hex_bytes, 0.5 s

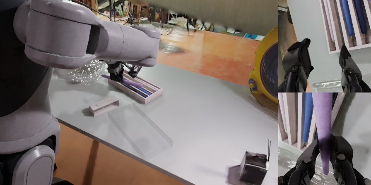R -97 602 968, 18 94 28, -46 34 -82, 17. L -130 553 1088, 79 54 -27, -61 70 -37, 44. Camera 665, 0 57 82, 100 0 0

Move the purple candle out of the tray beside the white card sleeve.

606A4A73273473558AFFF800800800800800800A1B
